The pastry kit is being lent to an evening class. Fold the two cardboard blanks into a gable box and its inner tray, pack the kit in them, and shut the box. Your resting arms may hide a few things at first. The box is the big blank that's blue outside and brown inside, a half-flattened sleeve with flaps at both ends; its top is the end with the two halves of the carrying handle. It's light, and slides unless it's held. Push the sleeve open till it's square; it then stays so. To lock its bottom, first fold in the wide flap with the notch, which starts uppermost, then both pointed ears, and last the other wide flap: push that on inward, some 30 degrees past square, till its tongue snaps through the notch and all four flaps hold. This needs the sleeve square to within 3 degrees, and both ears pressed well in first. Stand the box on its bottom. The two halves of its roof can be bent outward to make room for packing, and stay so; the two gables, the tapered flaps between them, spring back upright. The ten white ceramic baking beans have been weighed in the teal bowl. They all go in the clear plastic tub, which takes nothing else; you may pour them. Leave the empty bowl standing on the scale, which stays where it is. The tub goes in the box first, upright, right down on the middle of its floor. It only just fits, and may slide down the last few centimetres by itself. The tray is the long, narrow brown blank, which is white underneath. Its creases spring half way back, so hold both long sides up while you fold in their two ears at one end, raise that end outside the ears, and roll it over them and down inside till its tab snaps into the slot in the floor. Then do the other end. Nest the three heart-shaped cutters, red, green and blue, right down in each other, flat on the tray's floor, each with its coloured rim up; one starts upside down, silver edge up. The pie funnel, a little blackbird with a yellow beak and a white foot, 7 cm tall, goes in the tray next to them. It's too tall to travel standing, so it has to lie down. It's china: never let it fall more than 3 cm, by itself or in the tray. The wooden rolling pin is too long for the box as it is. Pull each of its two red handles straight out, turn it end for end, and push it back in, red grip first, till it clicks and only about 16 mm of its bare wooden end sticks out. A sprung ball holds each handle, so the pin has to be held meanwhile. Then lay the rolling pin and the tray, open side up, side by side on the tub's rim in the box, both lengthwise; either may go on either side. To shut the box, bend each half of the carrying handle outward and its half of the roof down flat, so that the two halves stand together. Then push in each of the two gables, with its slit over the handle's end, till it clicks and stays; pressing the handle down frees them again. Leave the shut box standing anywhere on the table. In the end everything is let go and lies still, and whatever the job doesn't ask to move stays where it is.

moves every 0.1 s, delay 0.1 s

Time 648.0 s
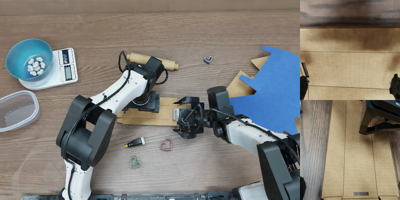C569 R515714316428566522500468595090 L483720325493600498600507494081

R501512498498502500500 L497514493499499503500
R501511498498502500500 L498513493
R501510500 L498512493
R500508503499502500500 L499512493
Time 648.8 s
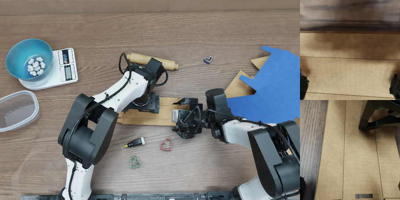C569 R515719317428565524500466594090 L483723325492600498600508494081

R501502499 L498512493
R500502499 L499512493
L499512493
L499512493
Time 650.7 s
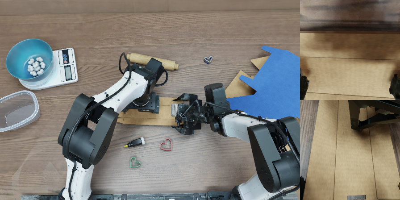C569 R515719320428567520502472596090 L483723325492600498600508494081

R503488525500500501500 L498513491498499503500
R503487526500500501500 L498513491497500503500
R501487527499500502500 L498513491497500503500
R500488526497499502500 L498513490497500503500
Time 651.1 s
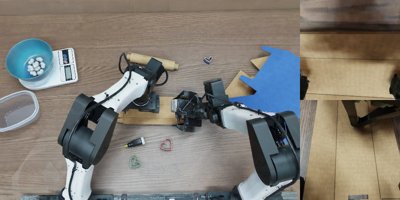C569 R515720321429569513501482598091 L483723326492600499600508495081

R500487526 L498513490497500503500
R501484525506500503500 L497513490497500503500
R501484522508500502500 L497513489497500503500
R502484522508501502500 L497513489497501503500
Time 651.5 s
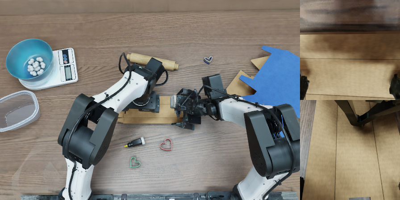C569 R515720322429570507500490599091 L483723326492600499600508496081

R502484522508501502500 L497513489496501503500
R502484522508501502500 L497513489496501503500
R501486519507500502500 L497513488496501503500
R501491512505500501500 L497513487495501503500
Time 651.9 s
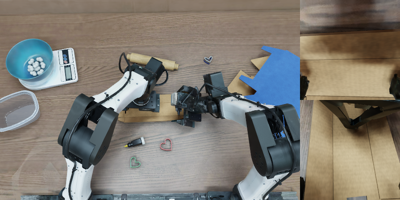C569 R515718326428569510501486599091 L484723327492600501600508496081

R501496505 L497513486495501503500
L497513486495501503500
L497513485495501503500
L497513486495501503500
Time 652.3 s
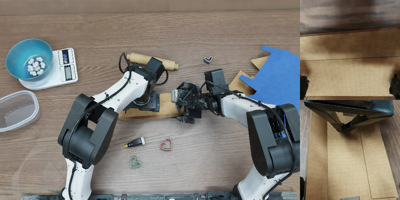C569 R515717328427568512501484599091 L484723327492600501600508496081

L497513486495501503500
R501499503500498499500 L497513486495501503500
R502499506499495499500 L497513486495501503500
R502499508499493500500 L497513486495501503500
R501503506498492500500 L497512486495501503500
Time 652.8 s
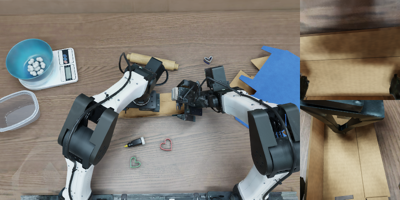C569 R515715330428568511498483599091 L484723327492600501600508496081

R500505504498493500500 L496513486495501503500
R499505504498494501500 L497513486495501503500
R499505505499496501500 L497512486495501503500
R499506505 L496513486495501503500
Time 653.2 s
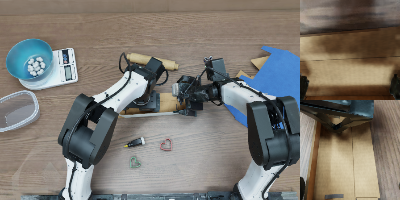C569 R515715333427568506493484598091 L484723327493600501600508496081

R499506502 L497513486495501503500
R500506501 L497513486495501503500
R500506501 L497513486495501503500
R500506501 L497513486495501503500
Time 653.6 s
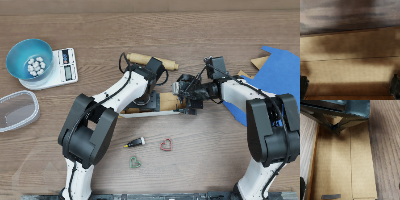C569 R515715333426567505492484598091 L484723327493600501600507497081

R500506501 L497512486495501503500
R500506500 L497513485495501503500
R500505500 L497513486495502503500
R500505500 L497513486495502503500
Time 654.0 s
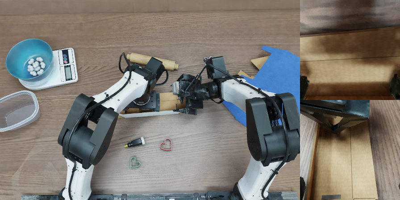C569 R515715333426567504491484598091 L484723327493600501600507497081

R500505500 L497512485495502503500
R500505500 L497513485495502503500
R500504500 L496513485495502503500
R500504500 L496512485494502503500
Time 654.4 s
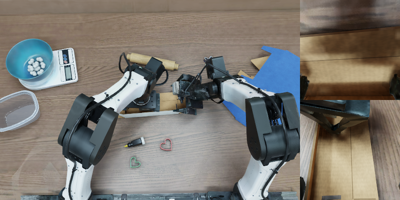C569 R515715333425566504491485598091 L484723327493600501600508497081

R500503500 L497512485495502503500
R500503500 L497513486495501503500
R500503500 L497513486495501503500
R500503500 L497513486495502503500
R500503500 L497513486495502503500
R500503500 L497512486495502503500
R500503500 L497512485495502503500
R500503500 L497513486495502503500
R500503500 L497513486495502503500
R501506503495500498500 L497513485495502503500
R502509505491501498500 L497513485495502503500
R502510505489501498500 L496512485494502503500
R502510504489500498500 L496512485494502503500
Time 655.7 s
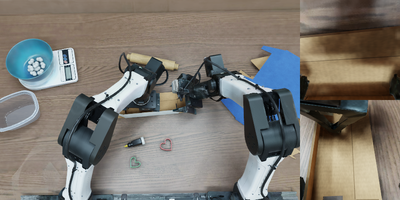C569 R515717334426567498491493599091 L484723327492600501600508497081

R502509503489500498500 L497513486495502503500
R501509503489500498500 L497513486495502502500
R501508501489500498500 L497513486495502502500
R502507499488500498500 L497513485494502503500
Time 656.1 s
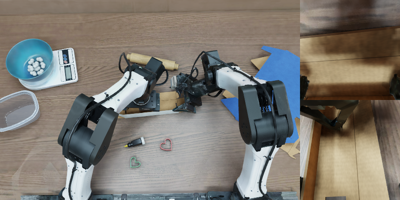C569 R515719334427568488491508599091 L484723327492600502600508497081

R502504494491500499490 L497512485494502503500
R501501491494500500490 L497513486495502503500
R501500492497500500494 L497513486495502502500
R501499490498500500490 L497513486495502502500
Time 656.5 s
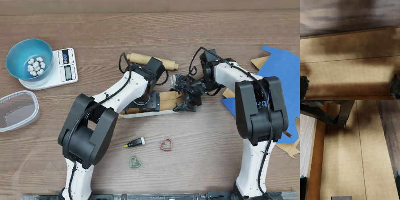C569 R515720333429567481490517598082 L484723327492600502600508497081

R501499488499500500491 L497513485494502503500
R501499486498501500494 L497512484494502503500
R501498484501502500490 L497513483494502503500
R502496483504502500490 L497513483493502503500
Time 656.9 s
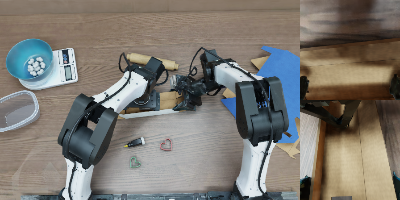C569 R515720333428567482489514598073 L484723328493600503600508498081

R502497484507502500485 L497513483493502503500
R503498485509502499489 L497513483493502502500
R502498487506502499494 L497513483493502503500
R502499490 L497513483493502503500
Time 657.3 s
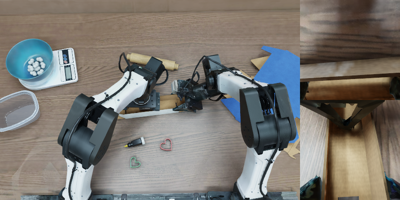C569 R515719331426567490489503599058 L484723328493600503600508498081

R502499490 L497513483493502503500
R502500490498501498500 L497513483493502502500
R502500490498501498500 L497513483493502503500
R502500490499501498500 L497513483493502503500
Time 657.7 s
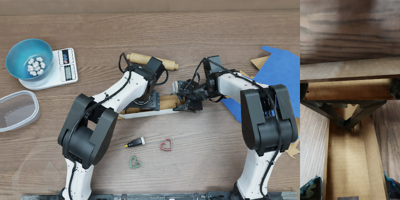C569 R515719331426567492489501599058 L484723328493600503600508498081

R502500491498501498500 L497513483493502503500
R501500491497501498500 L497513483493502503500
R500500493497501499500 L497513483493502503500
R499500493497500500500 L497513484494502503500
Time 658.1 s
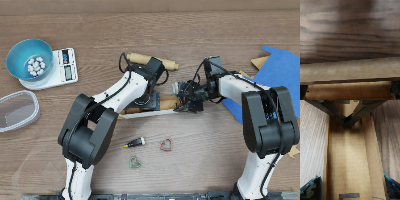C569 R516719330428569493490499600057 L484723328493600503600507498081

R498499494497500501500 L497512484494502503500
R498499496 L496513484494502503500
R499499497 L496513484494502503500
R499499497 L496512484494502503500
R499499497 L496513484494502503500
R498499497 L496513484494502503500
R498499497 L496513484494502503500
R499499498 L496513484494502503500
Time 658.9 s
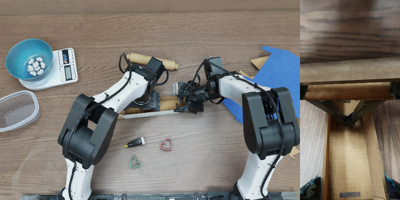C569 R516719330428569493491500600057 L484723328493600503600507497081

R499499498 L496513484494502503500
R499499498 L496512484494502503500
R498500499 L496512484494502503500
R499500499 L496513485494502503500
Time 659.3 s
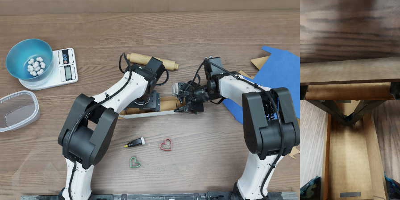C569 R516719329428569493491501600057 L484723328493600502600507497081

L498505493497501501500
L500498502500500500500
L496484502
L492470503501499499500
R499499504 L491456507503498498500
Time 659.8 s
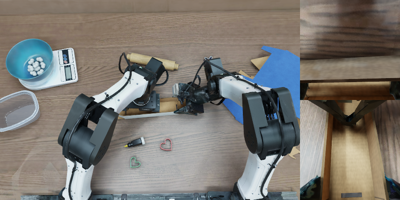C569 R516719328427568492491503600057 L483722326491600499600509497081

R500500504 L495456513506499496500
R500504502 L485462513508498494500
R501509500500500499500 L474470508507497493500
R501513498 L462477501504496493500
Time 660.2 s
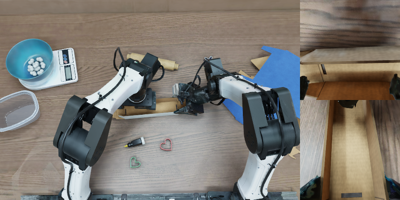C569 R516719328427568492491503600057 L478716326491600497600509500081

R501514498498500499500 L471482500504498494500
R502514500499500498500 L474484501504500494500
R502513501 L476483502505500494500
R502513502500500498500 L475482503504500494500
